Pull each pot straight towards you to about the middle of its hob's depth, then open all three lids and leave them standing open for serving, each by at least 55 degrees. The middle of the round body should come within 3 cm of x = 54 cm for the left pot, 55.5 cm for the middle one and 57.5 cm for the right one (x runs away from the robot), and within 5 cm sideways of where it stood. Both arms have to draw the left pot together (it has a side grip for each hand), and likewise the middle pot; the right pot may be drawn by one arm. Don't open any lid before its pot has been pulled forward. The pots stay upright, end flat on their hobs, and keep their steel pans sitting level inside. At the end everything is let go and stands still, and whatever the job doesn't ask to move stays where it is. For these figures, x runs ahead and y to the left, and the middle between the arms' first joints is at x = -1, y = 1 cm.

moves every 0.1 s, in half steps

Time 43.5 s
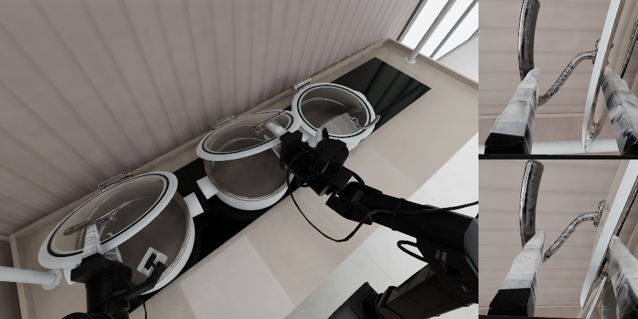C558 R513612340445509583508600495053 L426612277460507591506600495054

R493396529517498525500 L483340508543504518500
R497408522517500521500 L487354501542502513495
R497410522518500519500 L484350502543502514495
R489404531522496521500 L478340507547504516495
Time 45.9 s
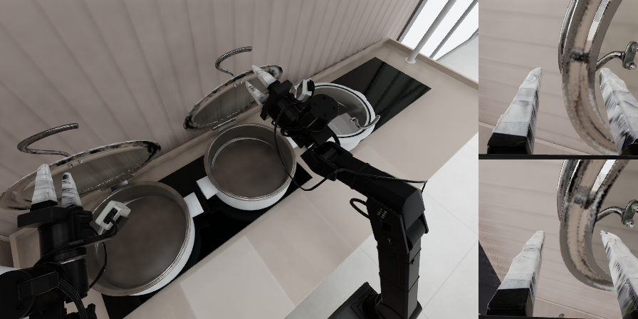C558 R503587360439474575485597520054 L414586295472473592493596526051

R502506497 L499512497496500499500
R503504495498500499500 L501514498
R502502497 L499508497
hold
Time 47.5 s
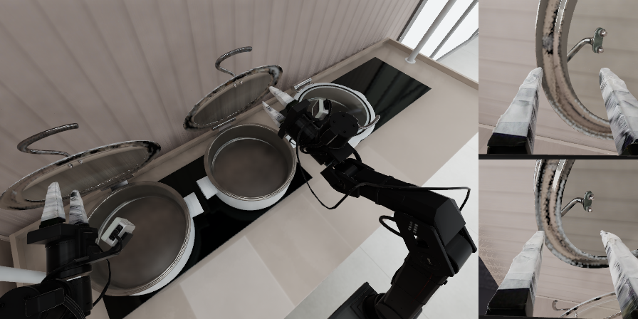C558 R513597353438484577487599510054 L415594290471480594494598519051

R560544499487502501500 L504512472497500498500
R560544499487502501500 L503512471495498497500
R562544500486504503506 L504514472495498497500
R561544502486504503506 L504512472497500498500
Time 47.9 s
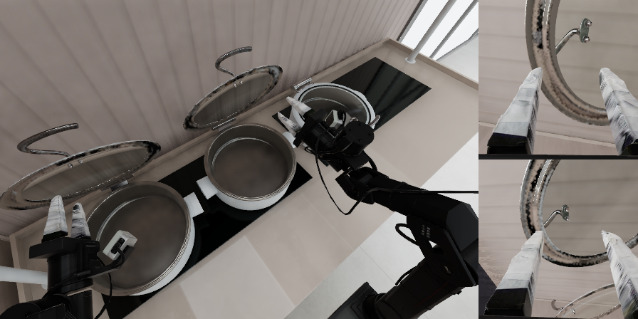C558 R526606353439491579485599500057 L416598285470485594495599514051

R561544502486502503507 L504514472497500498500
R563542503488502504500 L503514471495498497500
R562542504488504504505 L503514471495498497500
R562542504488504504500 L504512472497500498500
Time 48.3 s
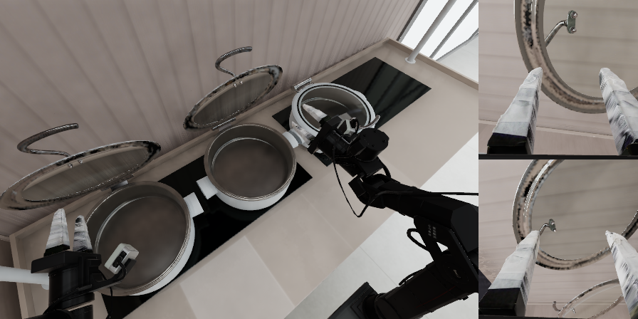C558 R538615353440496580482598492064 L417602280470489595497599511051

R560542503486504503505 L504514472497500498500
R563542503486506503500 L503516471495498497500
R563542503488504504506 L503516471495498497500
R562542504488504504500 L504514472497500498500
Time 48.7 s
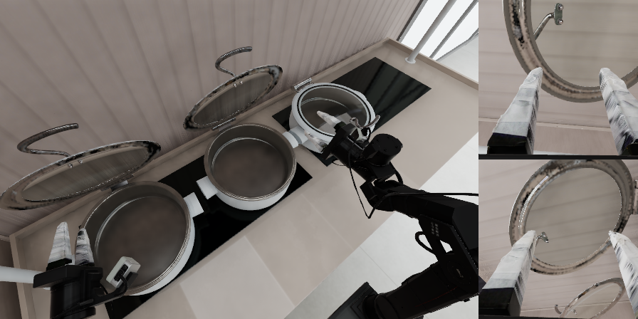C558 R550623353442501581479596483071 L417606275469493595498600507051

R562544507488506504505 L504514472497500498500
R561546506485504505500 L503514473495498497500
R561548506485504505505 L503514473495498497500
R562546507485506505500 L504516472495500497500
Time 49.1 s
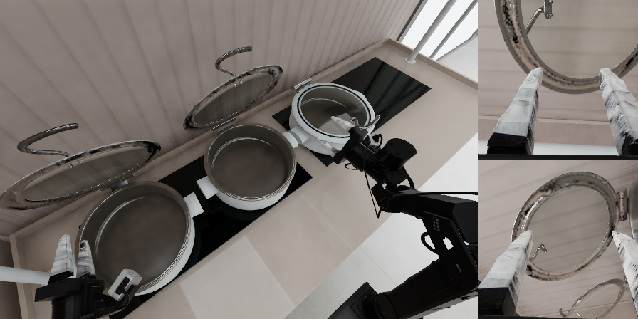C558 R561629354443506582475594476076 L418610270469497595499600503051

R562550507485506505505 L503518471495500497500
R561550509485504505500 L503516471495498497500
R561552509485504505505 L503514473497498498500
R563550510485506505500 L503516473497500498500
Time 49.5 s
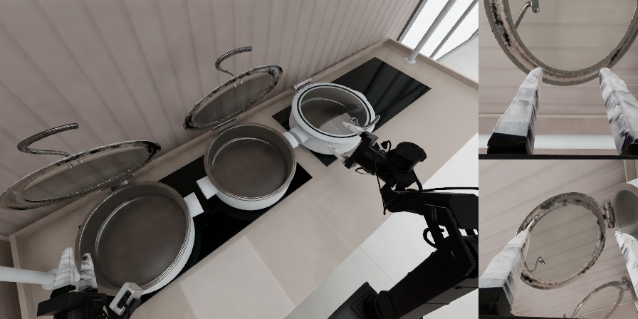C558 R573638355445512582472591468082 L419614265469501595500600499051

R561550509484506506505 L503518473494500498500
R561550509484506506500 L501518472494498498500
R560552511484504506505 L504516472495498497500
R560552511484504506500 L504518472
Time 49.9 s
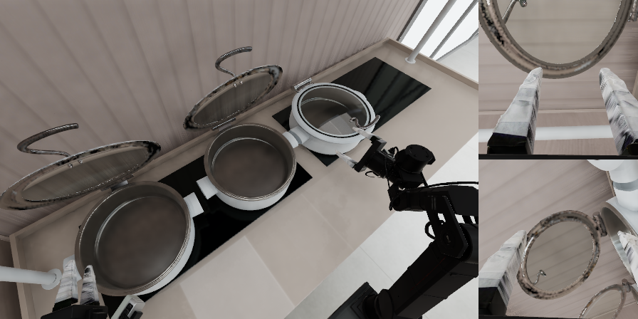C558 R584647356446518582468586460087 L419618261468505595501600496051

R562550512484506506505 L504516472495500497500
R560548511484506506500 L503518473495500497500
R559548512485506505505 L503516473495498497500
R559550512484506506500 L503518473494498498500
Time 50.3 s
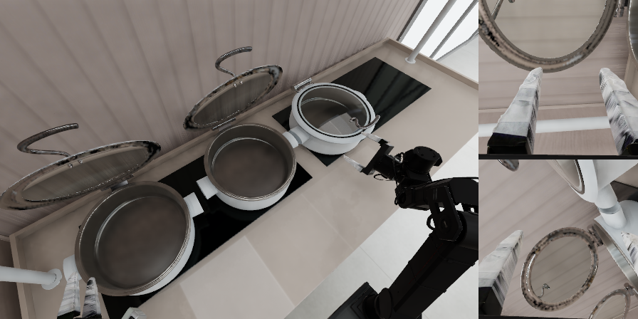C558 R595656357448524582463580452093 L420621256468509594503600492051

R538530508491504503500 L502510482
R533526507493502503500 L501508484
R533528507492502505500 L501510484497500498500
R539530509491504503500 L502512482
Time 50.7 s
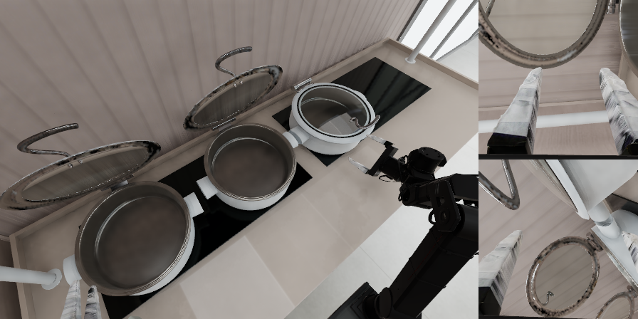C558 R602661358448528581460576449094 L420624253468511594504599490051

R526524505492502502500 L500506488
R520516506497502501506 L501506491
R518514505497502501506 L500504493498498499500
R518518505494502501500 L501506491
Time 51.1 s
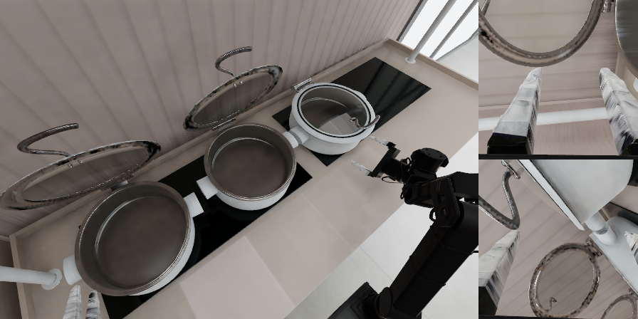C558 R605664359449530581458574447099 L421625251468512594504599489051

R516514505 L500504493
R514512504496500502500 L502506494
R515514503 L500506493
R517512504497502501500 L502504494498500499500
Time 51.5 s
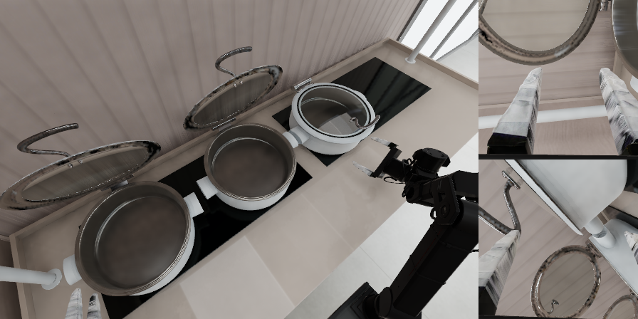C558 R608666359449531580457572445099 L421626250468513594504599488051

R514512504 L499504494
R509508504
R505506503
R503504502
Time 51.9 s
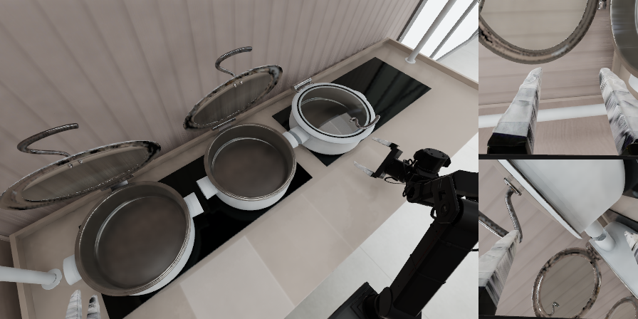C558 R609667360450532580457572445099 L421626249468513594504599488051

R502504501
R502504501
hold
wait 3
R485504523
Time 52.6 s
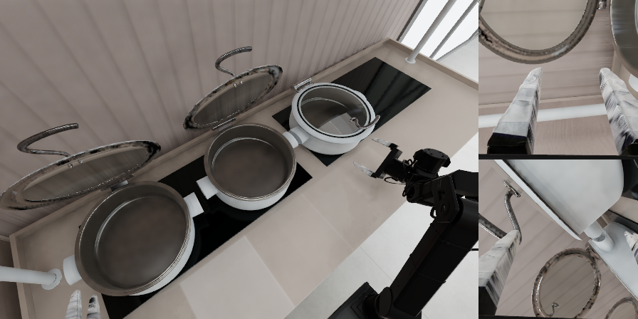C558 R609668360450532581457572445099 L421626249468513594504599488051

R468508546
R456510553
R458510549
R467508543
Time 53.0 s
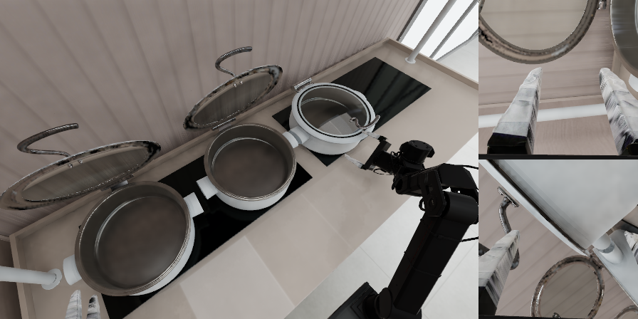C558 R603669370450531581457572446099 L421626249468513594504599488051

R470508538
R479478525
R488450514503498499500
R495434508507498497500
